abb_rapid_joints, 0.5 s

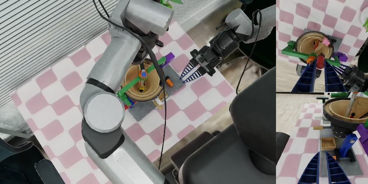R joints -69 -69 113 -88 168 44 122, 295 -125 118, -2 87 -49, 100 4 3, 14. L joints -108 32 -80 -70 104 88 9, 415 0 295, 2 0 -100, 34 -94 0, 17. Camera 153 208 1120, 20 -15 -97, -59 -81 0
T_ROB_R: MoveAbsJ [-69.1,-69.2,113.2,-87.8,167.6,44.1,121.8], vmax, fine, tool0;
T_ROB_R: g_MoveTo 13.5;
T_ROB_L: MoveAbsJ [-107.5,32.5,-79.8,-70.1,103.6,88.4,8.5], vmax, fine, tool0;
T_ROB_L: g_MoveTo 17.1;

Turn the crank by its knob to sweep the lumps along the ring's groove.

T_ROB_R: g_MoveTo 14.1;
T_ROB_L: MoveAbsJ [-107.9,31.4,-79.7,-70.2,103.8,88.3,7.3], vmax, fine, tool0;
T_ROB_L: g_MoveTo 0.0;
